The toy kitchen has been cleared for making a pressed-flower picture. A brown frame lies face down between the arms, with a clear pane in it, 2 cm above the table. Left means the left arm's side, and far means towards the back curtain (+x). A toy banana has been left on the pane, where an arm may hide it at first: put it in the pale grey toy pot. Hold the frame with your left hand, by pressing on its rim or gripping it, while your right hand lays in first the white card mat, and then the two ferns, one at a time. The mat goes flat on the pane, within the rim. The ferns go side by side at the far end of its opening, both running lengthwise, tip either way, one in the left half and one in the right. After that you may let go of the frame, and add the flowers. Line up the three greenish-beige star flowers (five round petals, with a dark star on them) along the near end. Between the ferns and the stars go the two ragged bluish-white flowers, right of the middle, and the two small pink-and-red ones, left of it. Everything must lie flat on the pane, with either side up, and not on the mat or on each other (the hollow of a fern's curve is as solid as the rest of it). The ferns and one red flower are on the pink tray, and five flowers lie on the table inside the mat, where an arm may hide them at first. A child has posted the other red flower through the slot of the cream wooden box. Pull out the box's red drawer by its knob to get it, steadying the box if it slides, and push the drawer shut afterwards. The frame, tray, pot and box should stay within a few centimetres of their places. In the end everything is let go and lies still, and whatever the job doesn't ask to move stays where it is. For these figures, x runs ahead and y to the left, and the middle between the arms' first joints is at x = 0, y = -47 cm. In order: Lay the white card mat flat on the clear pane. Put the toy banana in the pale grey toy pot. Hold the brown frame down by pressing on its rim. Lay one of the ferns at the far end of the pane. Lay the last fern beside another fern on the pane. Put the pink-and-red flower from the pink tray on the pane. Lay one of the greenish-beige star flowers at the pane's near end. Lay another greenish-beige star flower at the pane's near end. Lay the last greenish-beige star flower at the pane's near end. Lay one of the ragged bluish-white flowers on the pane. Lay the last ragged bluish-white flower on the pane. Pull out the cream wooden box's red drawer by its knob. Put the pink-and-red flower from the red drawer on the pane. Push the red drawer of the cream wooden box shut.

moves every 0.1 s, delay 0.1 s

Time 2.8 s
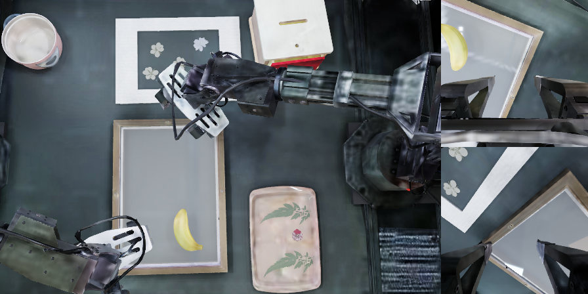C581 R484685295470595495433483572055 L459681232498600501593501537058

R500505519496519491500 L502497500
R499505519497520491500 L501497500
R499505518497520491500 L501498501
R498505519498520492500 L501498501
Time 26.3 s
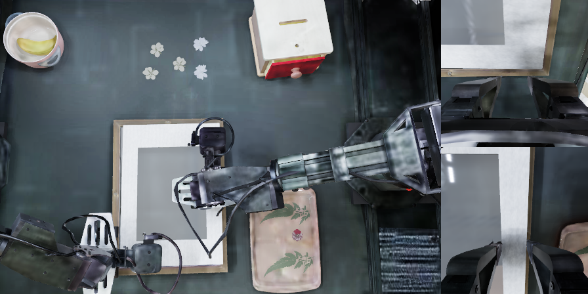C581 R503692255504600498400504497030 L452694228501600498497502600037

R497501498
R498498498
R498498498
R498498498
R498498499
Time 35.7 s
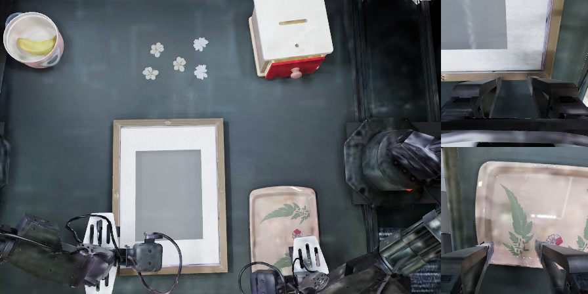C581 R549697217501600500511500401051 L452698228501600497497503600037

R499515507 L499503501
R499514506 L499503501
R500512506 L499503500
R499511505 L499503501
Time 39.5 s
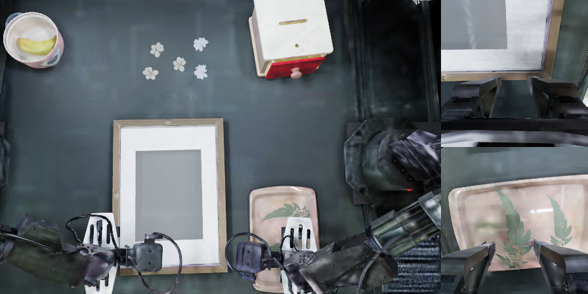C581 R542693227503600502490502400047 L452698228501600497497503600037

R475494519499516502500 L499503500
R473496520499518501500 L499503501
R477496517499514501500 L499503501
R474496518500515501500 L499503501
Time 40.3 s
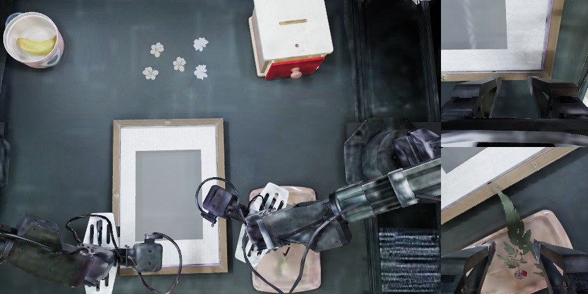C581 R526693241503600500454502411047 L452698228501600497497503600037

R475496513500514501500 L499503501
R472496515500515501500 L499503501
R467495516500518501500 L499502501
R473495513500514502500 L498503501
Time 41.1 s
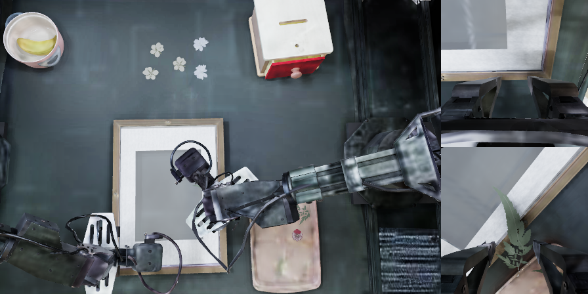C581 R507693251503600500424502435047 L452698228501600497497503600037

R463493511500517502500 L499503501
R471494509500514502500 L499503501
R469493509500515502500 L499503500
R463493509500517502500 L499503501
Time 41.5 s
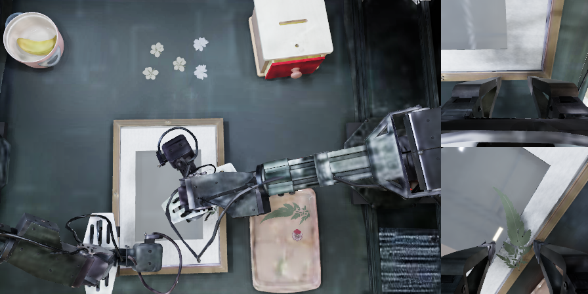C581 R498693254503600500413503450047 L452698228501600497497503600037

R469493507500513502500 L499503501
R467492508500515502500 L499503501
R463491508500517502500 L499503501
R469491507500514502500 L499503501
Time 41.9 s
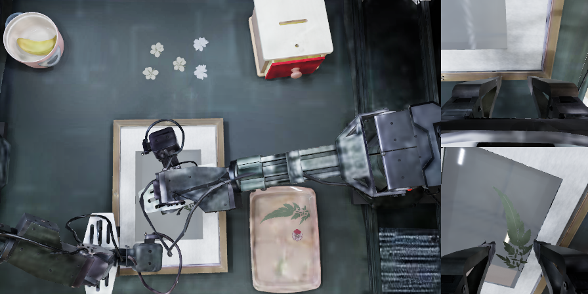C581 R487694256503600500405503467047 L452698228501600497497503600037

R471491507500513502500 L499503501
R471490505500513503500 L499503501
R473490506500512503500 L499503501
R477490505500510502500 L499503501
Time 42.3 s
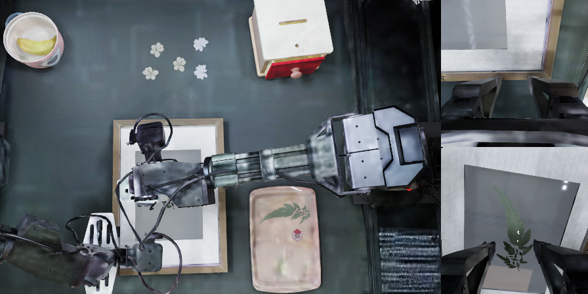C581 R478694258504600500401503483047 L452698228501600497497503600037

R485490504500506502500 L499503501
R489494503500504502500 L499503501
R490496502500503503500 L498503501
R491498501500503503500 L499502501
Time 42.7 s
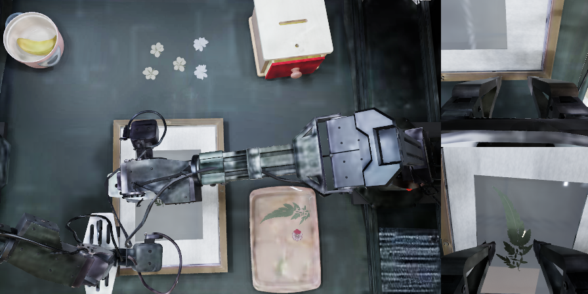C581 R474695259504600499401504490047 L452698228501600497497503600037

R491497502500503503500 L499503501
R490496501500503503500 L498503501
R490496502500503503500 L499502500
R490495502500503503500 L499503501
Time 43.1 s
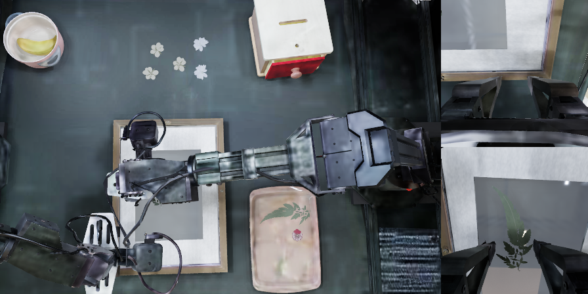C581 R473698260504600499400504492047 L452698228501600497497503600037

R492493501500502503500 L499503501
R494490501500502503500 L499503501
R494489501500501503500 L499502500
R495490501 L500502501
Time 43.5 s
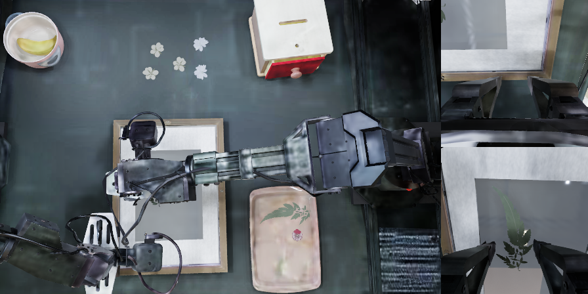C581 R472699260504600499400504494047 L452698228501600497497503600037

R495490501 L499503501
R495490501 L499503501
R497492500 L499503501
R499494500 L499503501
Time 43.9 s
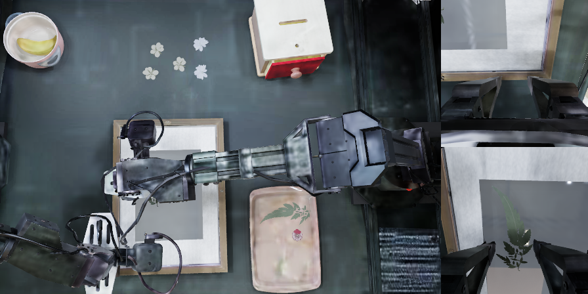C581 R471698260503600499400503494047 L452698228501600497497503600037

R499496500 L499502500
R499496500 L499503501
R499496500 L499503501
R499496500 L499503501
R499496500 L499503501
R499497500 L499503501
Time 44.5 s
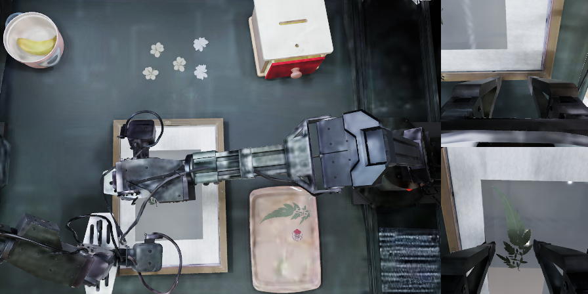C581 R471697260502600499400502494047 L452698228501600497497503600037

L499503501
L499502500
L499503501
R500500500500500500514 L499503501
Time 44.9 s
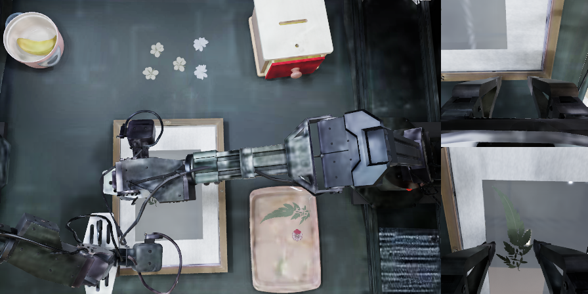C581 R471697260502600499400502494047 L452698228501600497497503600037

R500500500500500500511 L499503501
R500500500500500500506 L499503501
L499503501
L499503500
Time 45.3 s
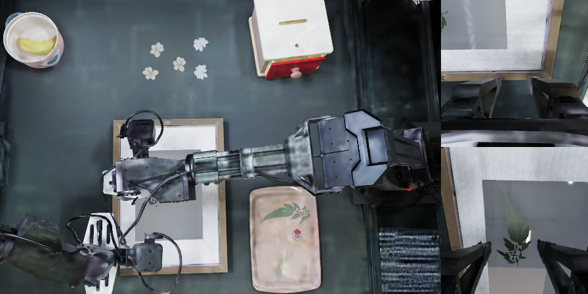C581 R471697260502600499400502494057 L452698228501600497497503600037

L498503501
R510491500500495500500 L499503501
R520481500500489500500 L499503501
R532486500500483499500 L499503501
R539497500500480499500 L499503501
R543505500500478499500 L499503501
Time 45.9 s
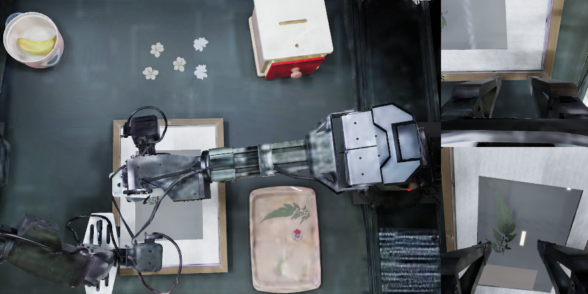C581 R477691260500600499402500480057 L452698228501600497497503600037

R544507499500478499500 L499502501
R545508499500478498500 L499503501
R545508499500478498500 L499503501
R545509499500478498500 L499503501
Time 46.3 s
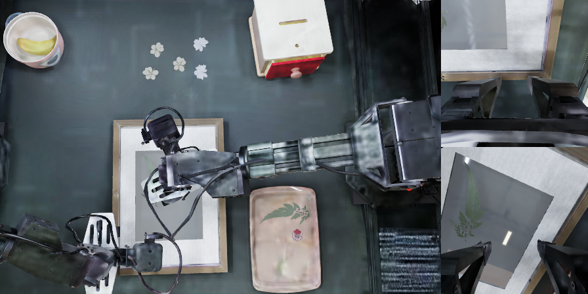C581 R491690262500600499411499454057 L452698228501600497497503600037

R545509499500478498500 L499503501
R545510498500478498500 L499503501
R545510498500478497500 L499503501
R546511497500478497500 L499503501
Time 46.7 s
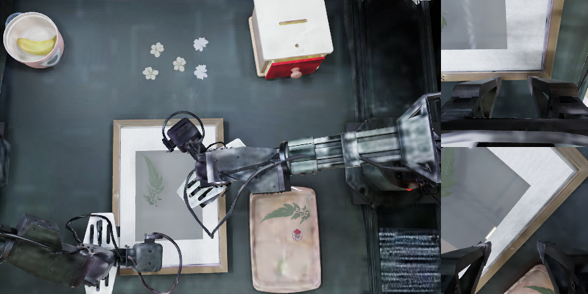C581 R505690263499600500427499432057 L452698228501600497497503600037

R547511497500477497500 L499502501
R543511496500478497500 L499503501
R538511496500481497500 L499503501
R534512496500485496500 L499503501
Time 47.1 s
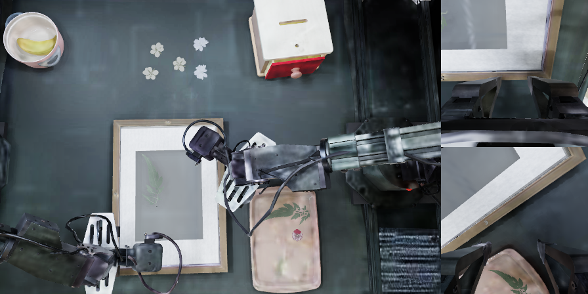C581 R519690264498600500447499415057 L452698228501600497497503600037

R523512497500491496500 L499503501
R520512496500492496500 L499503501
R519511497500492497500 L499503501
R519511497500492496500 L499503501
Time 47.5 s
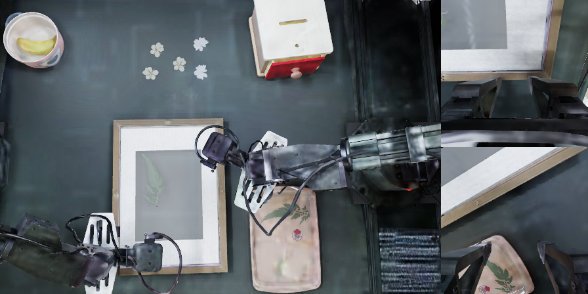C581 R525690264498600500457499410057 L452698228501600497497503600037

R517511497500493496500 L499503501
R516511497500493496500 L499503501
R517512497500493496500 L499503501
R516512496500494496500 L499502501
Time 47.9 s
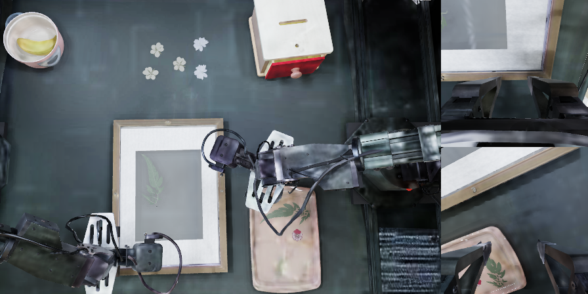C581 R529690264498600500464499407057 L452698228501600497497503600037

R515512497500494496500 L499503501
R512511497500496496500 L499503501
R510511497500497496500 L499503501
R508511497500498496500 L499503501
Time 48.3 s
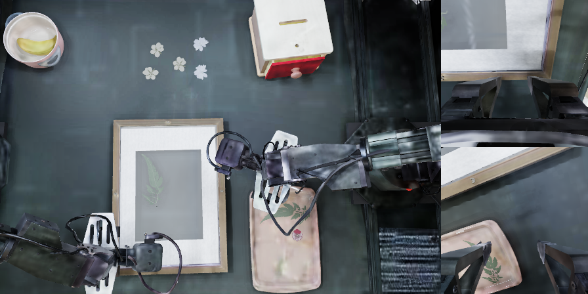C581 R531690264498600500468499405057 L452698228501600497497503600037

R508512497500498496500 L499503501
R507512497500498496500 L499503501
R508512497500498496500 L499503500
R506510498500499496500 L499503501
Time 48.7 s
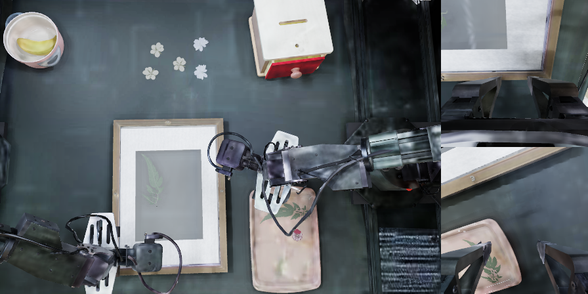C581 R532690264498600500469499405057 L452698228501600497497503600037

R504507499 L499503501
R502504499 L499503501
R501502499 L499503501
L499503501
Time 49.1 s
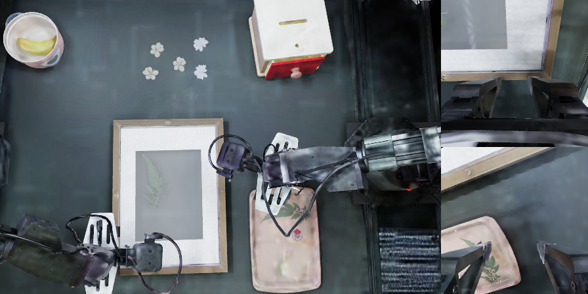C581 R533692263501600500469500405057 L452698228501600497497503600037

L499503501
L499503501
L499502501
R508502487500495500500 L499503501
R514503474500489500500 L499503501
R512502478500491501500 L499503501
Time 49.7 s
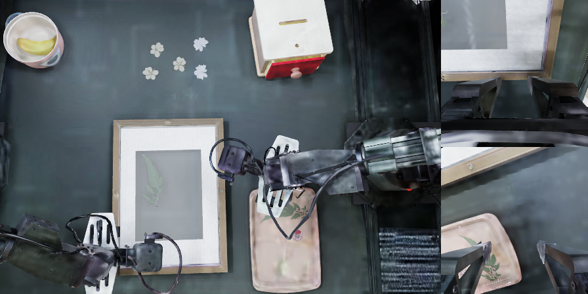C581 R535693261502600500473501404057 L452698228501600497497503600037

R513501476500490501500 L499503501
R515501473500490501500 L499503501
R511500479500492501500 L499503501
R511502479500492501500 L499503501
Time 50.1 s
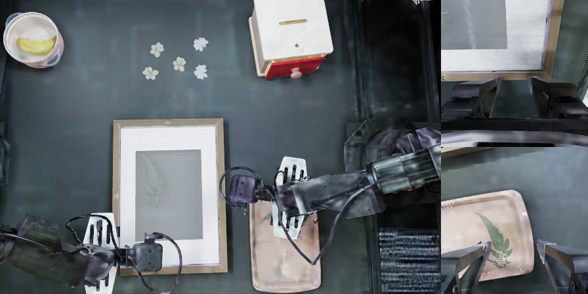C581 R540695252502600500487501401057 L452698228501600497497503600037

R510504480500493502500 L499503501
R510504480500492502500 L499503501
R506509488500495501500 L499503501
R503512496 L499503501
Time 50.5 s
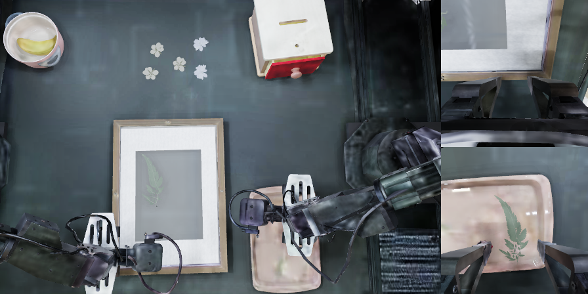C581 R544696245501600500496500400057 L452698228501600497497503600037

R501514499 L499503501
R501513500 L499502500
R501511500 L499503501
R500508500 L499503501
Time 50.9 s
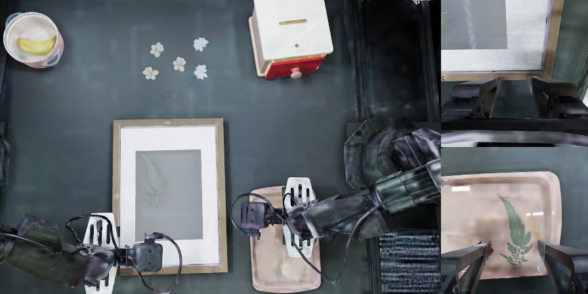C581 R545701244501600500497500400057 L452698228501600497497503600037

R500507501 L499503501
R500508501 L499503501
R500509501 L499502501
R501507501 L499503500
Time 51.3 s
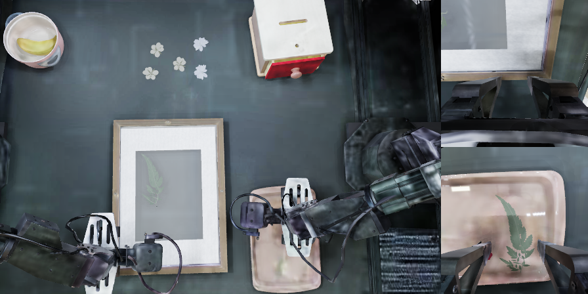C581 R545703244501600500497500400057 L452698228501600497497503600037

R500504501 L499503501
L499503501
R500502501 L499503501
R501502501 L499502501
R501502501500500500495 L499503501
R501502501500500500495 L499503501
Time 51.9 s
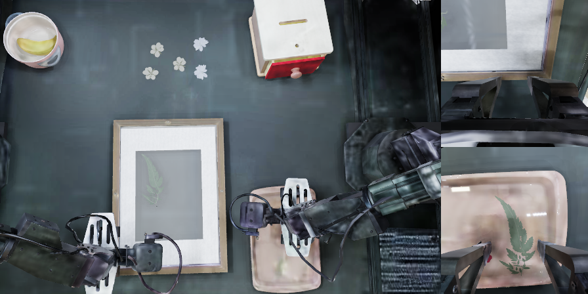C581 R545704244501600500497500400057 L452698228501600497497503600037

R501502501500500500494 L499503501
R501502501500500500494 L499503501
R501502501500500500494 L499503501
R501501501500500500494 L499503501
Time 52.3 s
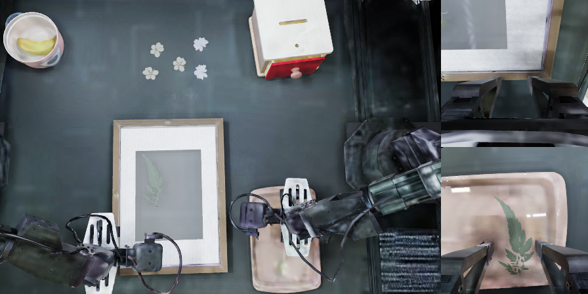C581 R545704244500600500497500400050 L452698228501600497497503600037

R502502501500500499494 L499503501
R502502501500500499494 L499503501
R502502501500501499494 L499503501
R501501501500501500495 L499503501
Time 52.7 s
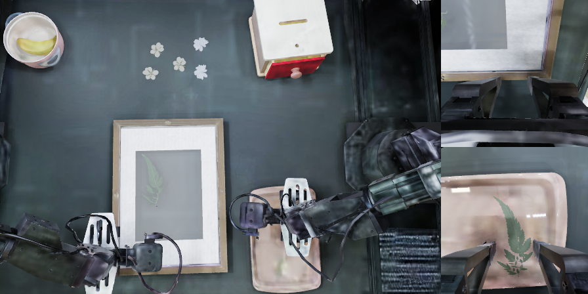C581 R545704244500600500497500400046 L452698228501600497497503600037

R501501501500501500495 L499503501
R502502501500500499507 L499503501
R502502501 L499503501
R502502502 L499503501
R502502502 L499503501
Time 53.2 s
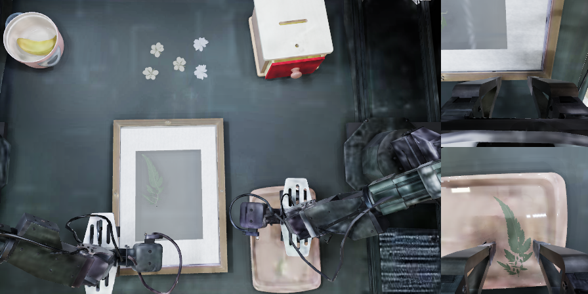C581 R545704244500600500498500400046 L452698228501600497497503600037

R502502502 L499503501
R502502502 L498503500
R502502501 L499503501
R502502501 L499503501
R502502502 L499503501
R502502501 L499503501
R502502501 L499503501
R501501501 L499503501
R502502502 L499503501
R501478502500502499500 L499503501
R500454503 L499503501
R486457506500510501500 L499503501
R472471508500518502500 L499502501
R464486512500524502500 L499503501
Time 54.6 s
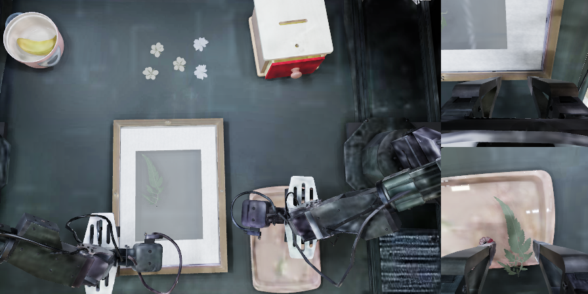C581 R544694245503600501491501400046 L452698228501600497497503600037

R463492513500524501500 L499503501
R463495514500524502500 L499503501
R463495513500524502500 L499502501
R463495513500524502500 L499503501
